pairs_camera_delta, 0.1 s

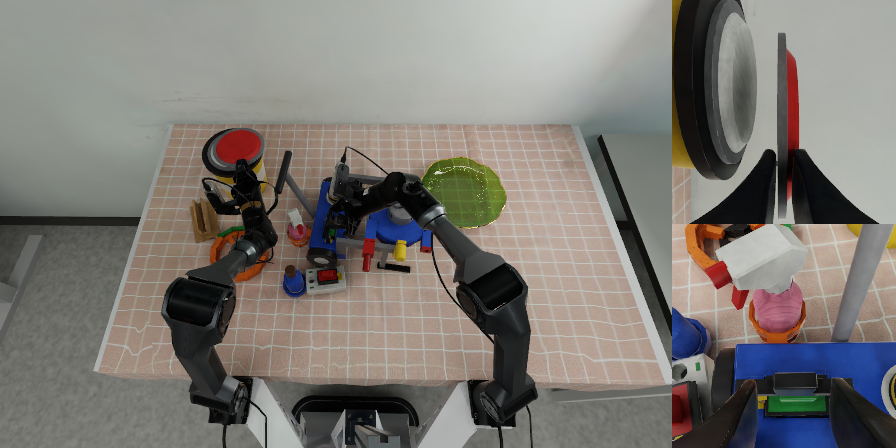R -5 -17 897, -62 27 74, 15 -88 45, 39. L -235 -148 920, -28 -83 49, -3 -50 -87, 8. Camera 947, -2 -47 -88

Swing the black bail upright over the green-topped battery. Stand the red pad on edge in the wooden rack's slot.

R: position x=+9 y=-4 z=-9 rotation rx=+0.0 ry=+0.2 rz=+0.3 grip=+1 | L: rotation rx=+0.0 ry=+0.0 rz=+0.1 grip=-8
